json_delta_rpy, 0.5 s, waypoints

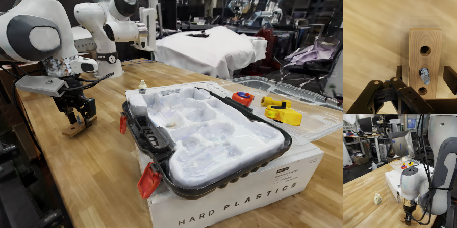R 377 170 21, 0 0 -100, -35 94 0, 58. Camera 196 -368 330, 67 55 -50, 64 -77 0

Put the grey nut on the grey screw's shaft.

{"arm": {"position": {"x": 45.4, "y": -42.8, "z": 101.4}, "rotation": {"roll": -0.3, "pitch": 0.0, "yaw": 0.2}, "grip": 0.57}}
